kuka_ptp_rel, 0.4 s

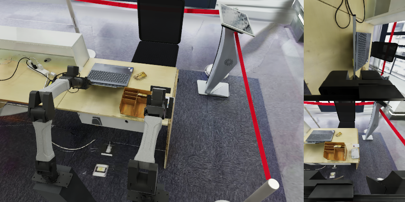R joints 1 71 71 -40 1 0, 337 -248 270, 76 0 -65, 0 -100 0, 74. L joints 4 124 100 -21 1 -87, 586 243 154, 70 2 -71, 71 0 70, 5. Camera -300 -329 1087, 65 12 -75, 18 -98 0

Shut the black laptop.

L: PTP_REL {A1 0.18, A2 0.09, A3 -2.79, A4 3.20, A5 0.69, A6 0.43}
L: GRIP(0.0)
